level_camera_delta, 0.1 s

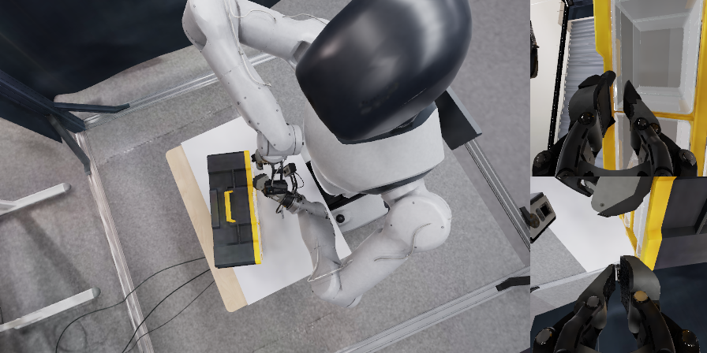R -15 887 239, -18 98 3, -98 -17 -12, 4. L -41 960 189, -85 -27 45, -33 94 -4, 7. Camera 1244, -1 98 21, 100 1 0

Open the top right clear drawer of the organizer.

R500500500500500500496 L509499499500499501493
